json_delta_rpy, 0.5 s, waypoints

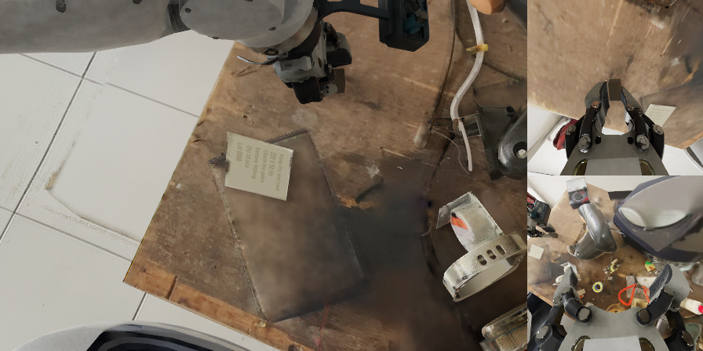R 453 -433 223, 73 33 -59, 40 -92 -1, 126. L 490 -67 18, 11 -30 -95, -94 -35 0, 20. Camera 206 -143 705, 23 15 -96, 33 -94 -7

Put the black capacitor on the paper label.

{"left": {"position": {"x": -10.4, "y": 5.5, "z": 24.6}, "rotation": {"roll": 0.4, "pitch": -0.1, "yaw": 0.0}, "grip": 0.06}}
